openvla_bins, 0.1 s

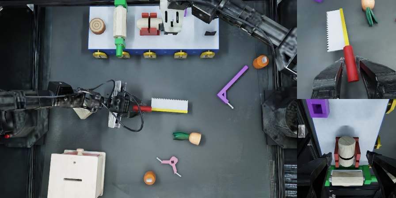R 46 -245 741, -12 4 99, 0 100 -4, 59. L -20 32 830, 87 17 46, -15 99 -7, 18. Camera 868, -6 -8 -99

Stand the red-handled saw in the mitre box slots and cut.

128 128 128 128 128 128 251 128 128 128 128 128 128 13
